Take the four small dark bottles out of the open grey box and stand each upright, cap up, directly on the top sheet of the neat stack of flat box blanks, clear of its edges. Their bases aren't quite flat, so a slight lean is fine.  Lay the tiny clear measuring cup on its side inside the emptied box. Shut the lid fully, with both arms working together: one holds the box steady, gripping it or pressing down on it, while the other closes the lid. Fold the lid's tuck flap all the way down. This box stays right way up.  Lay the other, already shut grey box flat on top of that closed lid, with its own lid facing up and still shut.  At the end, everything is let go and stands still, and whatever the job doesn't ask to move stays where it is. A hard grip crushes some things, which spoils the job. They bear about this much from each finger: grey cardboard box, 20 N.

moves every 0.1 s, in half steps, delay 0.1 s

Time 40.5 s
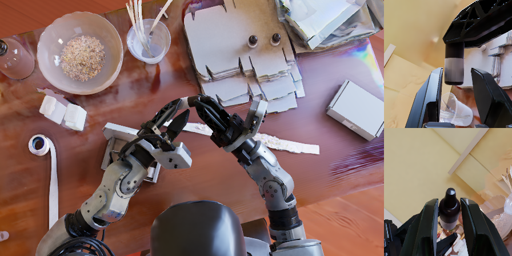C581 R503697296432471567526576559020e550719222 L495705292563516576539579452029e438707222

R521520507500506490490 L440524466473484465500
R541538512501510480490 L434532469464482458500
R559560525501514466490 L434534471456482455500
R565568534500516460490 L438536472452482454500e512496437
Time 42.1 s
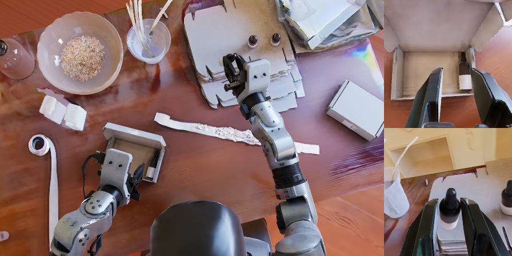C581 R520727329467528590593524527020e551714243 L472740268532574560594486468029e439708205

R521530562482524457490e458466564 L506538475484496512500
R526526553484520461490 L507520483491500505500
R527526533490514474490 L504510488
R522526518496508485490 L504506490e492492497
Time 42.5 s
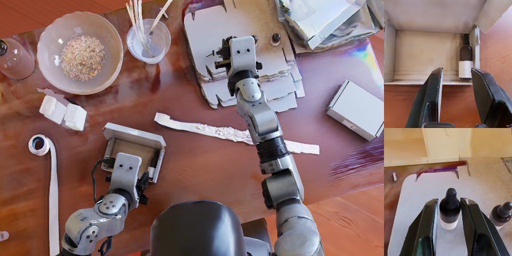C581 R521732339485543589599504515020e545709254 L473746265525580554595489472029e441711206

R513518508501504494490 L503506492e490492496
R505504509 L505506493
R499498508 L505504493
R499496508 L501502494
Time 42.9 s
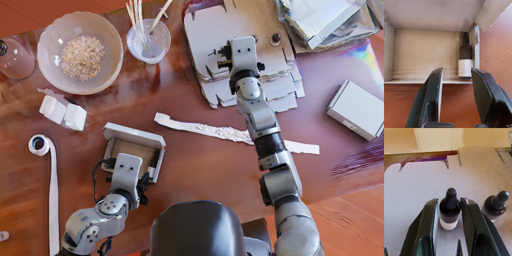C581 R524737340489545589599500512020e543708255 L473746264525581554595489472029e440710206

R497498508
R499500506
R499500504
hold
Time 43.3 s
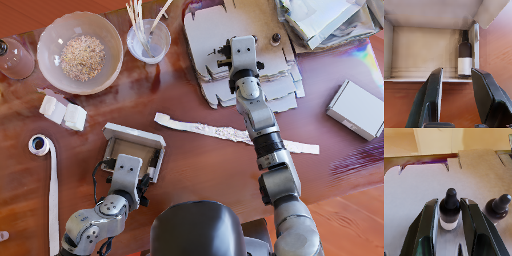C581 R524737341489543590599501512020e543707255 L473747264525581553595489472029e440710205

hold
hold
hold
hold
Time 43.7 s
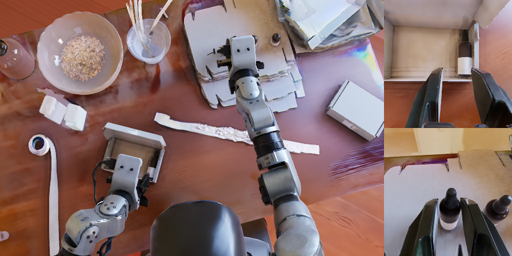C581 R523737341489544589599500512020e543707256 L473747264525581553595489472029e440710205

hold
hold
R500496500 L506516511
R500494500 L511532520
R500494500 L506538525
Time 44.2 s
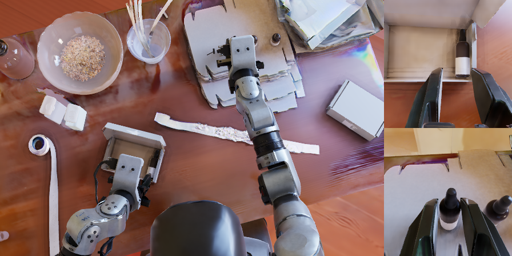C581 R523737341489544589599499512020e543707256 L474749265526581553595488471029e441711206

R500494500 L503536521501502504500
R500494502502500500520 L500530514
R500494502502500500520 L500526510
R500494502502500500513 L493516509
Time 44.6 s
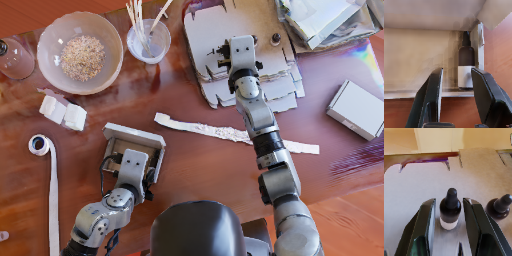C581 R523737341489545589599499512031e543707256 L475753267526581553595489470029e442712208

R500494502 L483510505
R500496502 L475510502499498506500
L469508503499498508500
R503486478 L465508507499496508500
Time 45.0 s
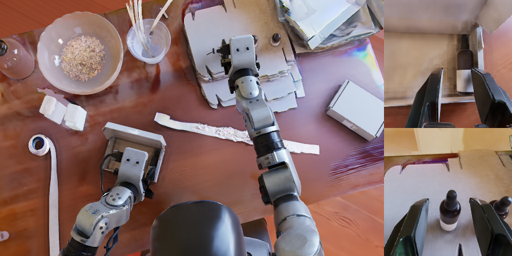C581 R523737341489544589599499512038e544708254 L475754268529579554594487469029e441711208

R507476455 L465508507499496508500
R505464444 L465508505497496508500
R498458449 L461508504499496508500
R497470469 L472498500497498506500
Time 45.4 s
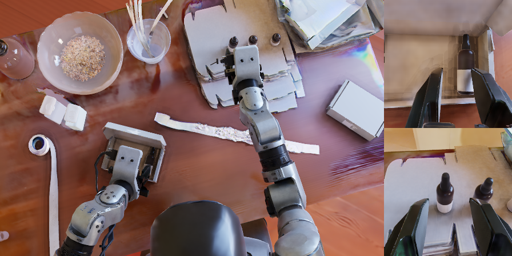C581 R525733332490544589599498512038e547712249 L472754269529579554594486469029e440710208

R496484487 L482486497497496506500
R496496497 L504492490494498499500
L528496490496500489500
L529502494498500490500
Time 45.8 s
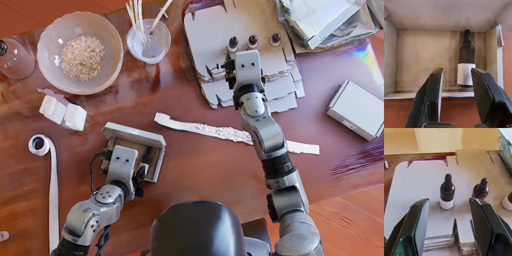C581 R525731331490544589599498512038e548713247 L470753268527581552595487471029e440710208

L529502494498500490500
L516510499501500496500
L506518503
L497524508503500505500
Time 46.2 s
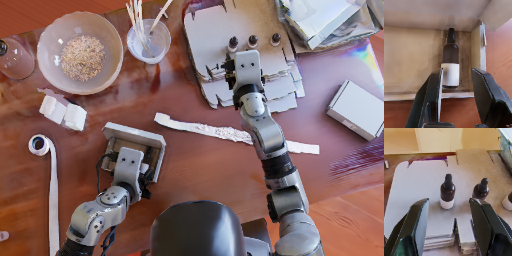C581 R525731331490544589599499512038e548713247 L475754268531580552594482471029e441711207

L495528505501500506500
L495518505
L497508504
L497502504
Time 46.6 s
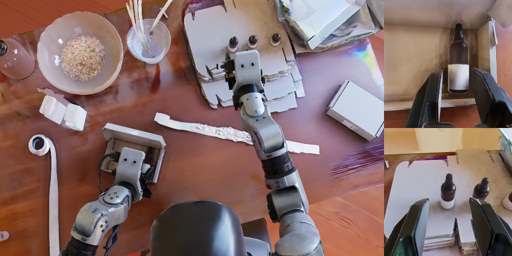C581 R525731331490544589599499512038e548713247 L474758268529580552594484471029e442712207

hold
L497500504500500502481
L499500504500500502481
L500500502500500502490
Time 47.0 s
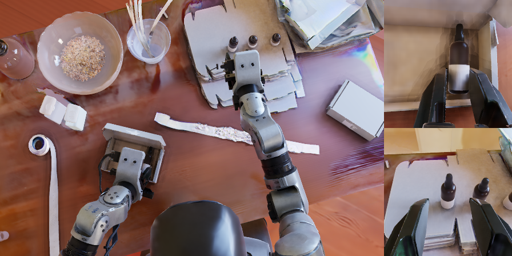C581 R525731331490544589599499512038e548713247 L474758268529581552594485471020e442712207

L500500502502500500492
L500500502500500500492
L498500502500500500492
hold
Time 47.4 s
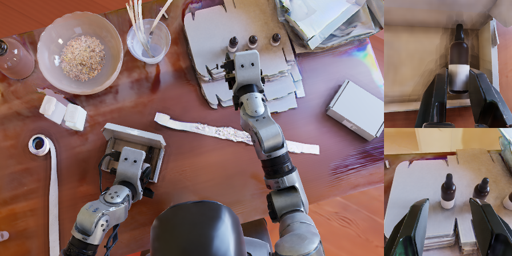C581 R525731331490544589599499512038e548713247 L474758268529581552595485471019e442712208

hold
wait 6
L500480500
L500460498
L503442492
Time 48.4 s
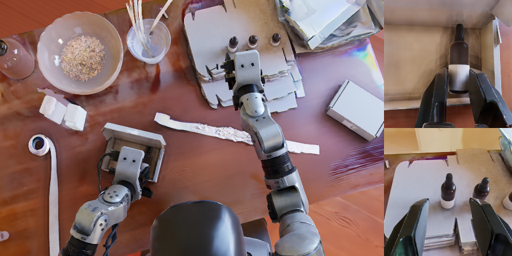C581 R525731331490544589599499512038e548713247 L473755268527581551595486472019e441711208

L502436486
L486434472505508491490
L472432459511514483490
L470428483525522482490
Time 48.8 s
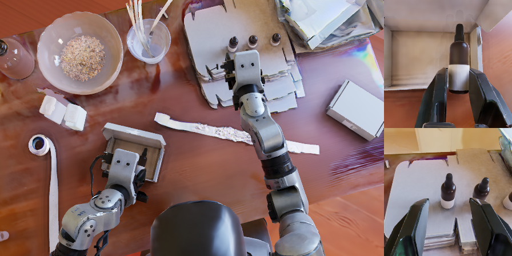C581 R525731331490544589599499512038e548713247 L470746262533580550593482468019e438707205

L479418521540528480490
L489422545551528488490
L497430546553526496490
L507438548554522502490
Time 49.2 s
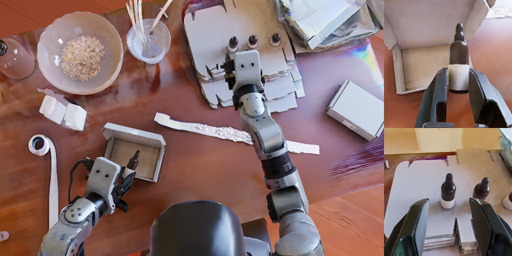C581 R525731331490544589599499512038e548713247 L468733266549563561584484449019e435699197

L515442547554520506490
L523448546551518510490
L527452545551518512490
R489508478507494509500 L534454544550518516490
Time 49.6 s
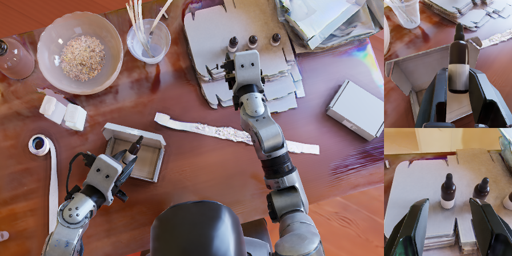C581 R525731331490544589599499512038e548714245 L472724275554545572578505438019e436701197

R478516456513486518500 L538456542550516518490
R461502425523476536500 L544458541549514522490
R448478407530470551500 L546460542547512523490
R445452400529468563500 L552462541545512525490
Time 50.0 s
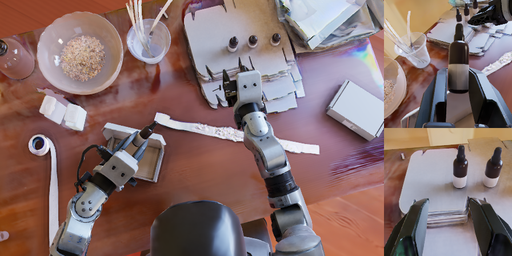C581 R522736320477537590597511520038e550716236 L477717282556531577571530436019e436704203

R448432403528466567500 L555464539544512527490
R453418412522466568500 L559466537542514529490
R457416414516464569500 L563468538542514531490
R461408425509464570500 L567470537538516532490
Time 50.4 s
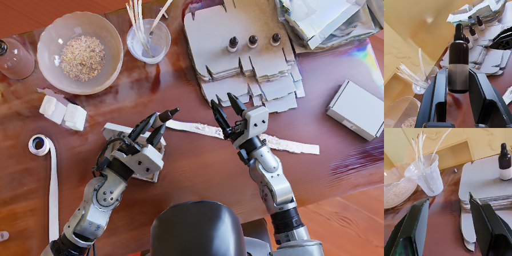C581 R514724301447508585577547544038e553718218 L489708291559517579556561444019e436707216

R466406432505462570500 L568474533535516534490
R473402453500464563500 L557482525526512526490
R481406469497466556500 L544488517519510521490
R486422486497474544500e494504515 L523496510508506511490
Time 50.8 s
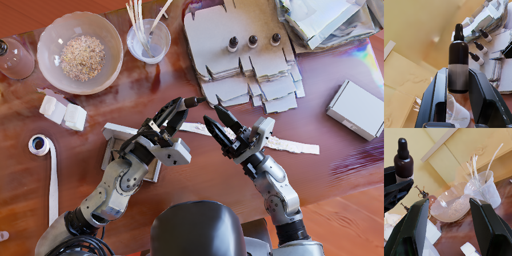C581 R509710293433485573547567557038e554717215 L498704296563514576542577452019e438707227

R492440497497482534500e489506519 L510496504505502505490
R498468502495492517500 L504496501
R500490498497496508500 L502494500
R502500498 L502492500
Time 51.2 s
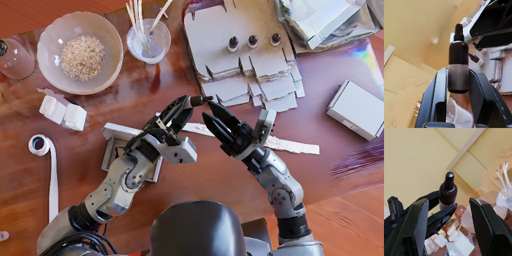C581 R508700292430473566529575560038e553718218 L500704297564515576538579452019e439707229

L502492500
L502492500
R502504498 L502494500
R500504498 L502496500
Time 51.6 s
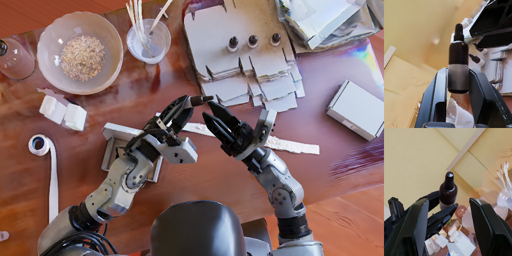C581 R508700292430473566528575560038e553718217 L500704297564514576538580453019e439707229

hold
hold
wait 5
R492490511
R487482520500500502500
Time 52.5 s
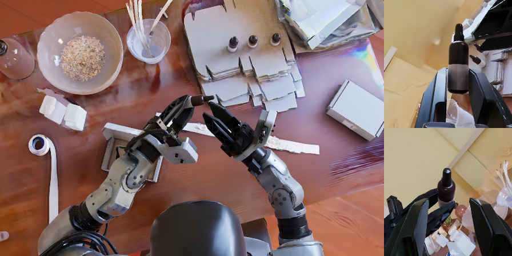C581 R508700292430473567528575560038e553718218 L500703297564514576538580453019e439707229

R480482525
R480488523
R488496514498500500472
R493500505498500500471
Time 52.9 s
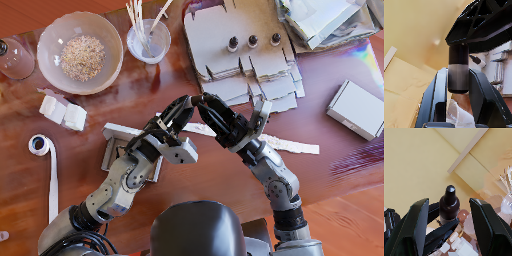C581 R505697297431472567527575560026e551718222 L500703297564514576538580453019e439707229

R496502501498500500484
R498500502500500500491
R500500502500500500491
R500500502500500500491
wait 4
L500500500500500500514
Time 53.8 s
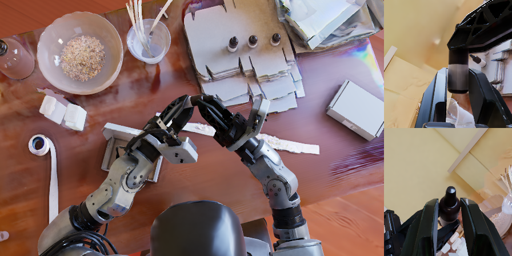C581 R504697297431472566527576560020e551718223 L500704297563514576538580453019e439707229

L500500500500500500510
L500500500500500502506
hold
L498504502
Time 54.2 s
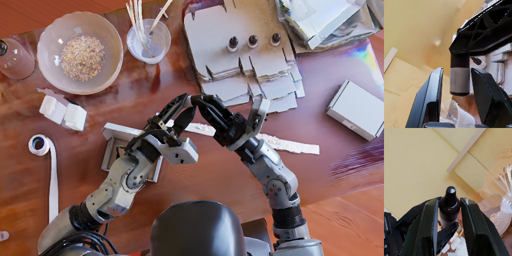C581 R504698297431473567527576559020e551718223 L501703297564513576538580454028e439707229

L498504502
L484500483
L471498465
L441490473490496496517
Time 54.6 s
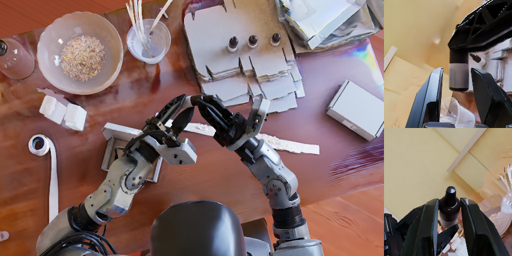C581 R504697297431473567527576559020e551718223 L499704295563515576537580453028e438706228

L422480492483490491517
R509524509502504490490 L393484496474480486509
R517546521501508482490 L375490487469474481500
R528580539501516468490 L367496469469468477500e493478402
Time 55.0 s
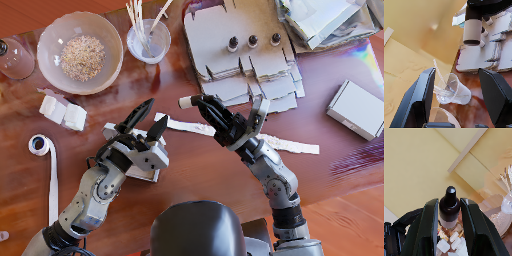C581 R505700298430475567531574560020e551718223 L480705291555525579546570445044e432701214

R533598548500520460490 L369494459475466476500e510488398
R530602553501522454490 L371502446479464477500
R526596553499522451490 L376506438483464479500
R516586553499520451490 L379514431485462479500
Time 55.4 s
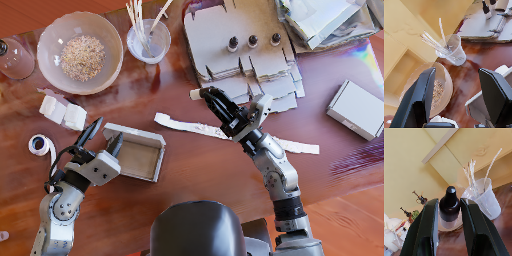C581 R509715306434491575554564555020e551718227 L457708282541533585568552448044e435698196

R510578552497520451490 L386520426485462479500
R506568554496520451490 L389530420485462477500
R502560551496518451490 L394534417485462477500
R500548553494518450490 L396542411488462476500
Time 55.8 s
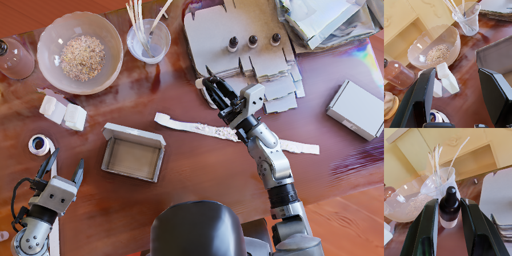C581 R509726315443509582575546547020e550717234 L437714268524537590585537462044e444697183

R498542554493518452490 L401548408488460476500
R499532557491520452490 L401554406488458476500
R503528559489520452490 L406558404487458478500
R509520562487520451490 L408564403489456478500e527514494
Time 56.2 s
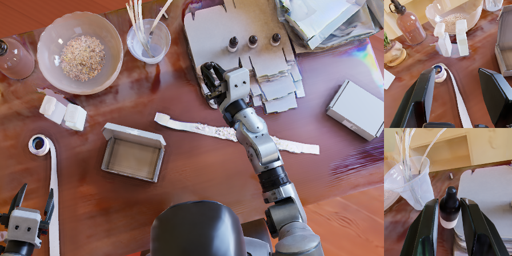C581 R508730324455524586588528539020e547715241 L423722254510540591595524479044e451698178

R514516565485520451490 L408568399489456478500e520518501
R521512558486518457490 L413574397489456478500
R525514550485516463490 L415580394487454480500
R522522530490512476490 L423582399489454482500
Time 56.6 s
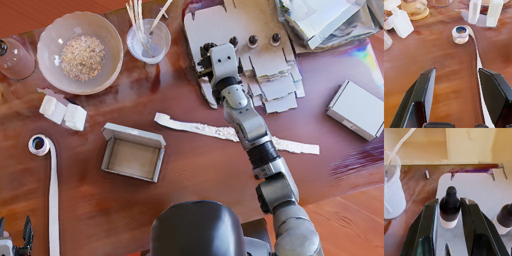C581 R508732336473541587596505528020e542709253 L406736237490545589599508507044e453702179

R518526517494508487490 L430580404491456482500
R513522508499504494490 L448564421490466486500
R509508509 L461546435491474491500
R505500509 L480522458492486497500
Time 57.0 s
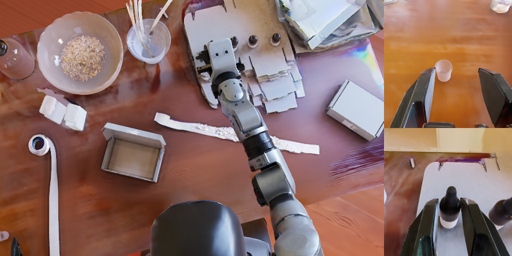C581 R510737338478546586597501525020e540707256 L398748226478550584597500526044e452705183

R501498508 L490508474496494499500
R501500506 L494498485
R503502505 L494498485
R503502505 L496496489
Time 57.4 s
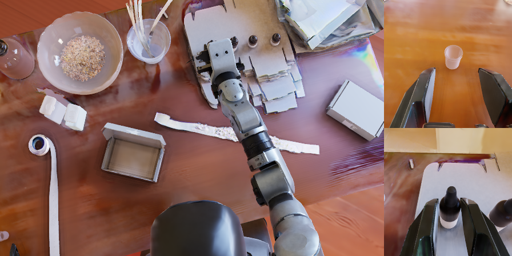C581 R510737338478545587597501525020e540707256 L396750223476551582596498529044e451705184

R503502505 L496496489
R504502503 L496496489
R504502503 L497498493
R504502501 L499498496
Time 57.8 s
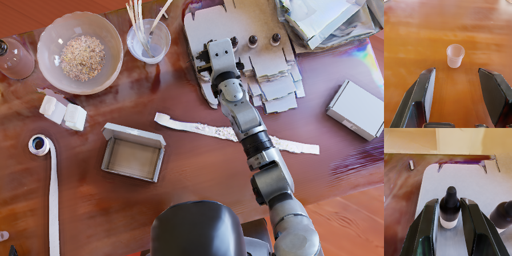C581 R510737338478544587597501525020e539707256 L396750222475552582596500529044e451705183

R504502501
R504502501
R504502501
hold
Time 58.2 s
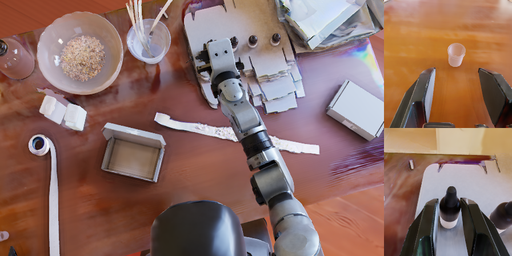C581 R510737338478544587597500525020e539707256 L396750222475552582596500529044e451705183

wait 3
R502498500 L496506514500498500495
R500494500 L491514529500498500495
R500494500 L490520537
R500494500 L491524535
